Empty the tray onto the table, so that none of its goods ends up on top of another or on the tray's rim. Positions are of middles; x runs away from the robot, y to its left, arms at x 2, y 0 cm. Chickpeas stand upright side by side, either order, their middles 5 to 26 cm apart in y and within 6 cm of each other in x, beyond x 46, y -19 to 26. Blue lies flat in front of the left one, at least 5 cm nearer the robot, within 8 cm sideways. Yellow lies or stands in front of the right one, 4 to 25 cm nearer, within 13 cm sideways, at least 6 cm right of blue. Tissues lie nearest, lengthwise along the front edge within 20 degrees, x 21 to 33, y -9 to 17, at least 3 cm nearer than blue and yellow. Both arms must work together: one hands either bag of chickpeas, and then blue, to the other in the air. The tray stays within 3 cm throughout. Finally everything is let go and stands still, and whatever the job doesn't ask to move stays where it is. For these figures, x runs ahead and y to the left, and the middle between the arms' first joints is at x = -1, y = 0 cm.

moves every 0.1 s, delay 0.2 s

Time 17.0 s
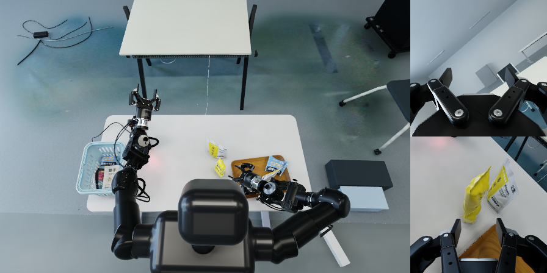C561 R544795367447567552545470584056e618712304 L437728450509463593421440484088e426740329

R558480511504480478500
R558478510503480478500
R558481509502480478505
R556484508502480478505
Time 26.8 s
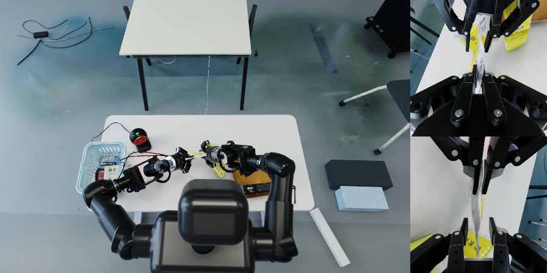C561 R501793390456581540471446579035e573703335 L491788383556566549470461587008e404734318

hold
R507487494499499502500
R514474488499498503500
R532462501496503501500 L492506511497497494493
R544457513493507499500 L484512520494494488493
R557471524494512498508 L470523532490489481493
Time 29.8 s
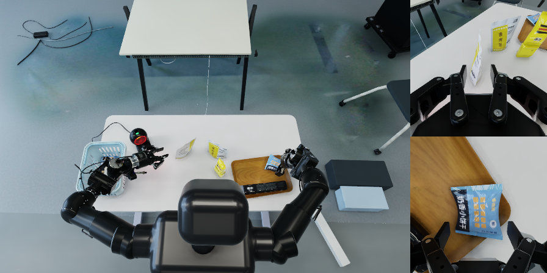C561 R607816385494596527547479586086e603714322 L456786389571547552441500581043e391727303

R497515505500498500500
R495520504
R495521504
R496520503
R496518503
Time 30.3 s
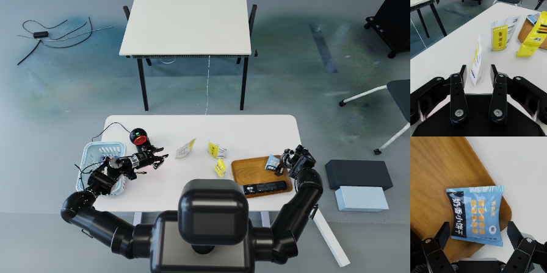C561 R607822388494596527546478586086e601720323 L456786389571548552441500581043e391727303

R496513502
R496510501
R497506501
R498503500
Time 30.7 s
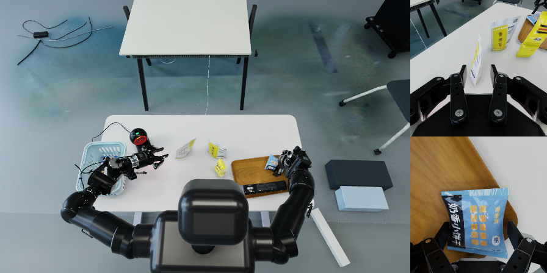C561 R606828389494596527546479586086e597726325 L456786389571548552441500581043e391727303

R498501500500499500460
R498501500500499500460
R498501500499500500460
R498501499499500500460
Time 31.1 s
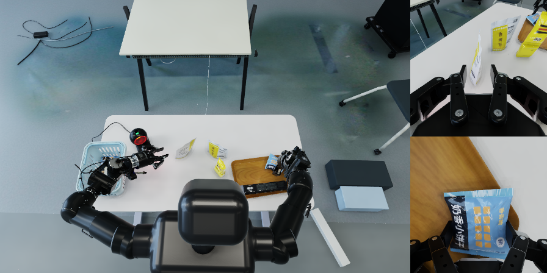C561 R606828389494596527546479586076e597727325 L456786389571548552441500581043e391727303

R498501499500499500460
R499493499
R499485499
R502469502
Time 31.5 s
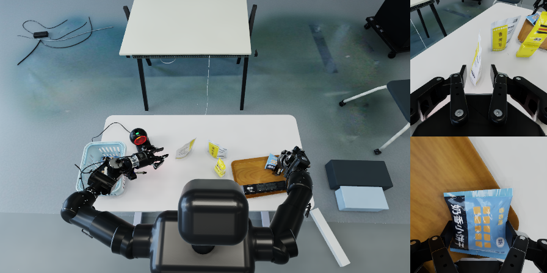C561 R605828388493596526545480587076e597725325 L456786389571548552441500581043e391727303

R503458503
R504470504
R503488504
R502498501
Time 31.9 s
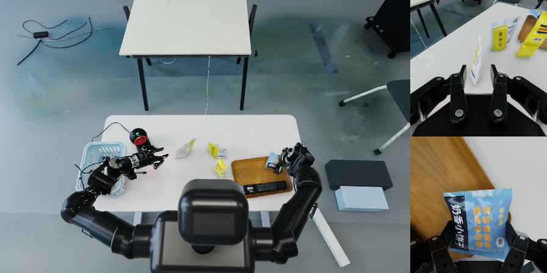C561 R605816389493596527545479587076e601716324 L456786389571548552441500581043e391727303

R502499501
hold
hold
hold
hold
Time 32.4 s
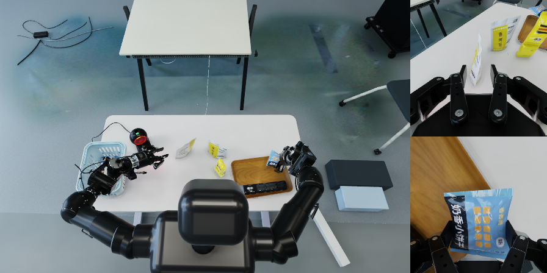C561 R606816389494596527545479587076e602714323 L456786389571548552441500581043e391727303

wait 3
R486493501502500503490 L507497499507505504500
R472486503503499506490 L514494497513509508500
R456474504506497510490 L522490495520514512500
R447467505508496511490 L526488494526518515500
R443464503509496512490 L527487493527520515500
R442464503509496511490 L526488493527520515500
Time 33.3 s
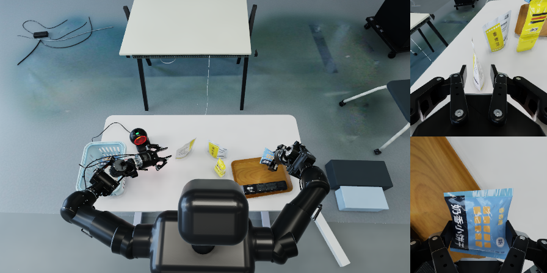C561 R589808390482593533544478587076e604708321 L464782387573545551461466586043e391726304

R443464500509496510490 L525489493527521515500
R442464499510496510490 L526489492526521514500
R443464496510495509490 L524489493526521514506
R443464495511495508490 L523489492527521514506
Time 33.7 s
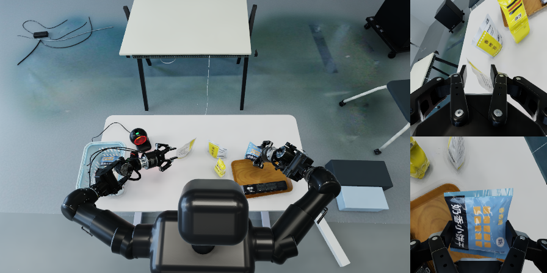C561 R565793391466583544543472586076e606701318 L473778384577543546498429570043e392725306

R443464494511495507490 L521490493527521513507
R443465492511495507490 L521490492526522513500
R441467492512494507490 L519491494526521513500
R438471490512493507490 L517491494527521513500
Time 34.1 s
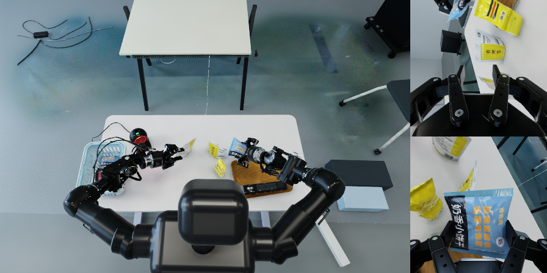C561 R542779390455571555541462583076e606698318 L481774381582543538532411532051e394725309

R435482488515491506490e486516516 L516493494527521513500
R433492486517489506490e480525521 L515492495526521513500
R446518483514489504490 L512493496527521513505
R459534485514489502490 L510494497527521512505
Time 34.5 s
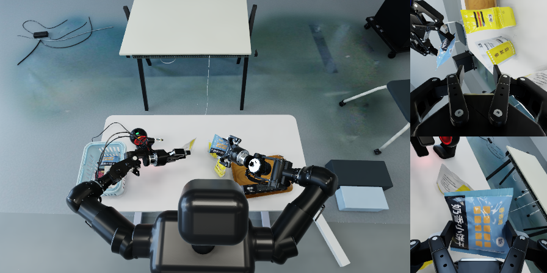C561 R517769388443552564535445576076e601703322 L487772378583546530553417482052e396724312

R474535489510493500490 L507498497524519510500
R481528490506495500490 L505498498521517509500
R490513495503497501490e497521500 L503499500515512507500
R497506497e504514496 L503498501511508504500
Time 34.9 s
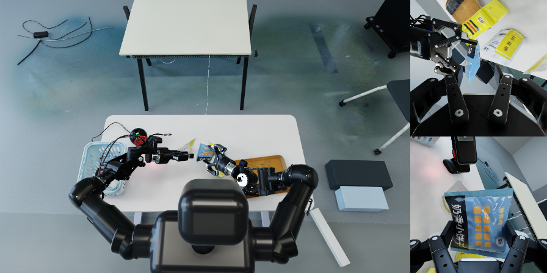C561 R504780384435540565527433569076e594714328 L490770377583549524553441439056e397722315

R502502501 L502500500506504502500
R503502501
hold
hold
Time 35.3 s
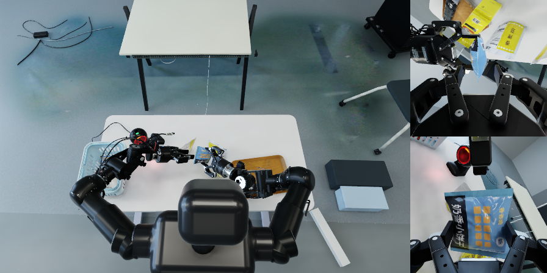C561 R503781383434540564527433569076e594718328 L490769378583550524550449430056e398721316

hold
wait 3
L507504501
L513507502499499501500
L518510503499499501494
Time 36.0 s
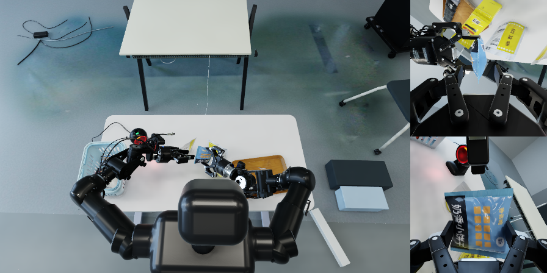C561 R504781384434540564527433569076e594718328 L491770378583550524550450430056e399722317

L521511503500499501494
L518509503500499500494
L513506502
L505504502499499500460
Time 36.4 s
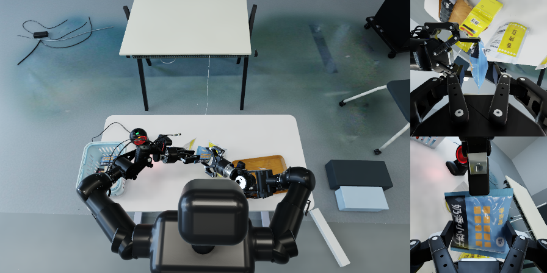C561 R504781384434540564527433569076e594718328 L499774379582551525552450431050e402724320

L501502500499499500460
L500501500500500500464
L503499497499501499482
R499499500500500500460 L503499496499501499488
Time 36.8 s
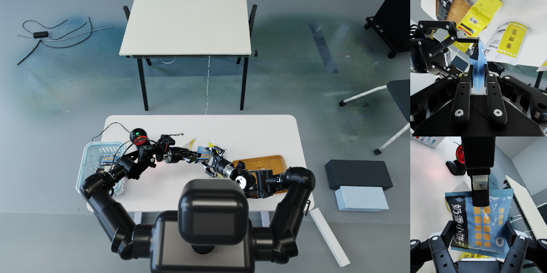C561 R504781383434540564527433569075e594718328 L499775380581552527554451431013e404725321

R499499500500500500460 L503499496499501499489
R499500500500500500460 L503499496499501499489
L503499497
L503499497
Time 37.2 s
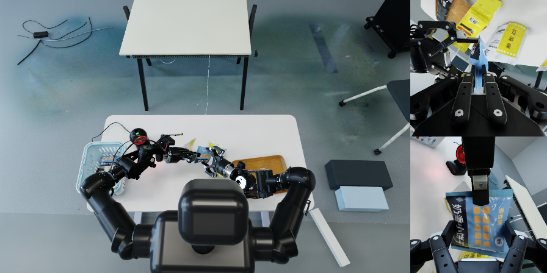C561 R504782383435540564527433569075e594718328 L499775380581552526554451432012e404725321

L503499496
L503499496
L503499497
L503499497
L503499497
L503499497
L503499497
L503500497
L503500497
L503499497
L503499497
R499499500500500500514 L503499497
R499499500500500500514 L503499497
R499499500500500500511 L502499497
L496502504
L495502504
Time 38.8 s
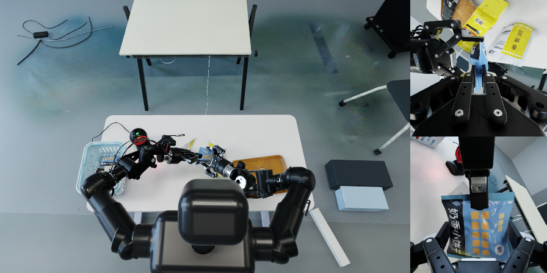C561 R504781384435540564527433569087e594718328 L501774378583551524551449431012e404726321

L496502503
L497501502
R511496490
R522491481500498501500
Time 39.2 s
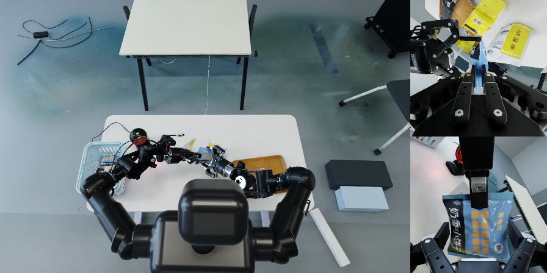C561 R504781384435540564527433569087e596717327 L500775379582551525552449431012e404726321

R542508482494494495500 L491512499496494497490
R556526487488492490500 L483523497492489494490
R564530492487494487496e528482476 L473538491486482490490
R565529492488496487500e523487478 L466547488483477487490
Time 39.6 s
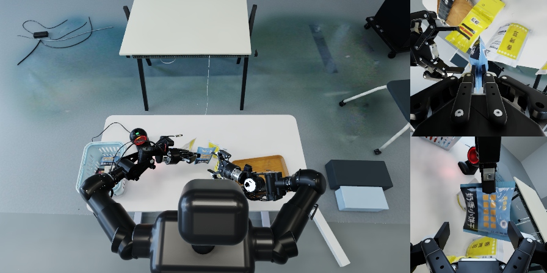C561 R516785374431550553516440578087e603712322 L497779379582549529555444438012e402729318

R565528488488498488492 L462555484481476487490
R565528486489498487494 L463554481482476487490
R563525486489498488491 L464551481482475488490
R564525485488499488494 L465550479482475488490
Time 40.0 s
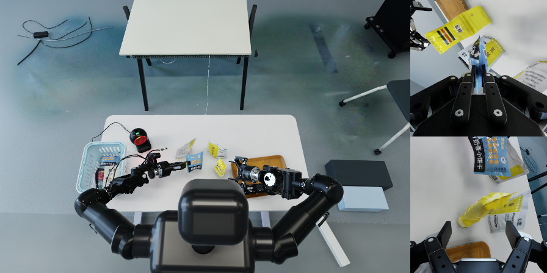C561 R541798367439570536500454589079e611707314 L483797375578542546557422474012e397737306

R564525484488500487493 L469541482485477489490
R564524484488501487500 L473535483487480490490
R557521485489502488500 L487524490493489494490
R551518486489503488500 L497520494498497499490
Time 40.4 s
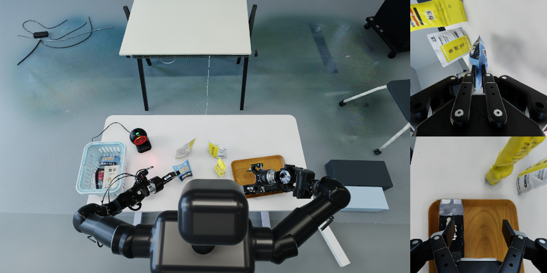C561 R566809359452585520492473596071e613705311 L469814369567542561546412511011e396745297

R537513489492503491500 L502511499
R527509494495502494500 L502509499
R514505496497501497500 L502505500500500499519
R505503498 L501504498499500500519
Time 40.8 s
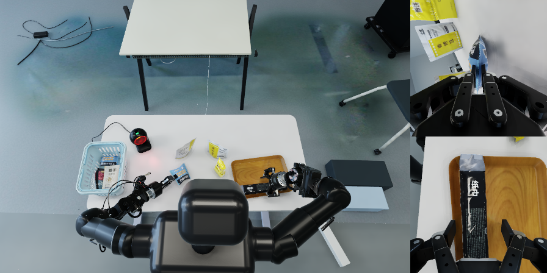C561 R582814354464593511493485599071e614704311 L468819369565542563545411513011e397748294

L501502498499500500515
L502499499
L502499500
L502499500
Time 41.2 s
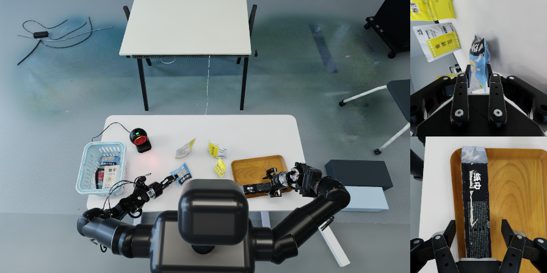C561 R583815354465593511493486599071e613705311 L468821368565543563545412514029e398748294

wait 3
L494498494
L487497487
L474491482
L466483480
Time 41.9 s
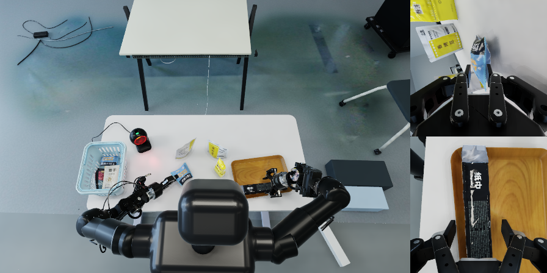C561 R584815354465593510493486599071e613705311 L467819366566542562544411513029e395746293

L462468488
Re495496506 L461457496e478457482
Re494495506 L464456501e483459484
R498498504 L467465499
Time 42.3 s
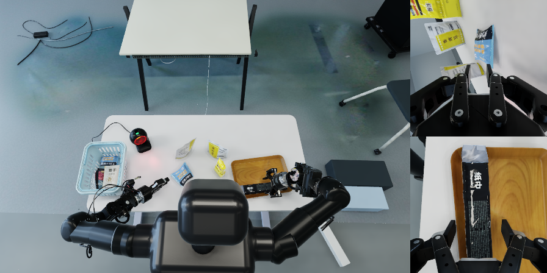C561 R584816352465593510494487599071e613705311 L454806361566541562543411513029e388734287

R500499502 L476474499
L482480501
L491489500
L496496500
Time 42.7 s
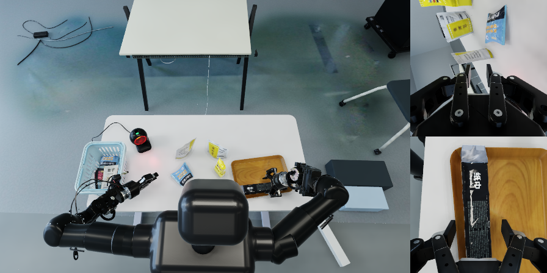C561 R584815353465593510493487599071e612704312 L444795361566543562544411514029e384723283

hold
hold
hold
R495509501
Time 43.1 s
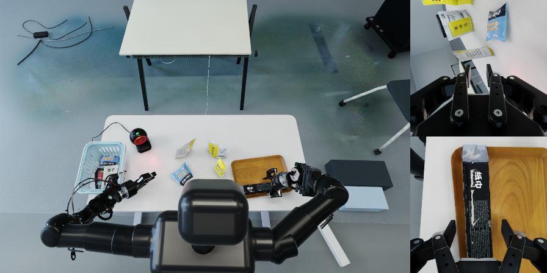C561 R584815353465593510493487599071e612704313 L444794361565543562544411514029e384721283

R491517501
R490521499
R493519499
R495515499
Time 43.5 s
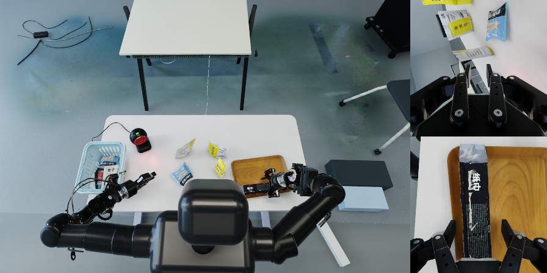C561 R581820355465593511493486599071e610707315 L443794361565543562545412514029e384720283

R496511499
R497506499499500500460
R499502499500500500460
R500501499500500500460
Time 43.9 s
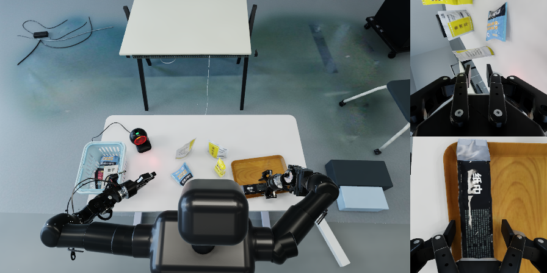C561 R580825355465593510493487599059e609710317 L443794361565543562545412514029e384720283

R500501498500500500460
R500501498500501500460
R501501498499501500460
R501493498
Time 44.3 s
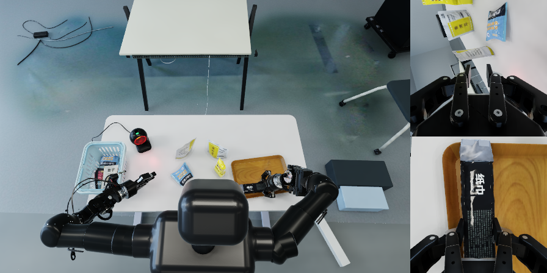C561 R580824355465593511493486599045e609710317 L443794361565543562545412514029e384720283

R501486498
R500471501
R500460502
R501472504
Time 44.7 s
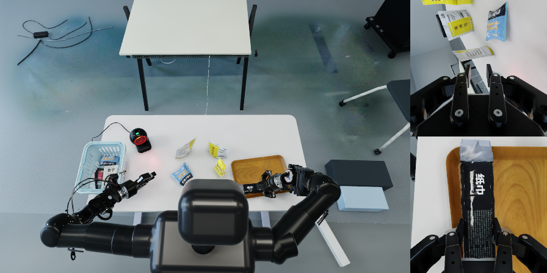C561 R580819353466593509493488599045e610707315 L443794361565543562545412514029e384720283

R501489505
Re498496502
hold
R498498501
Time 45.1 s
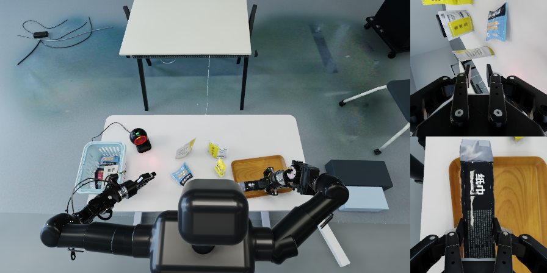C561 R580813354466593510494487599045e611702313 L443794361565543562545412514029e384720283

R498498501
hold
hold
hold
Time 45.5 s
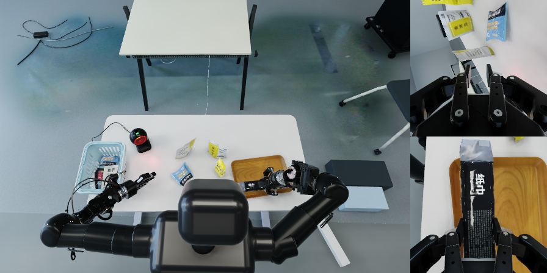C561 R580812354465593510494487599045e611701313 L443794361565543562545412514029e384720283

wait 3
R485501498500499500490
R470502496499498501490
R449502493498497501490
R439503491
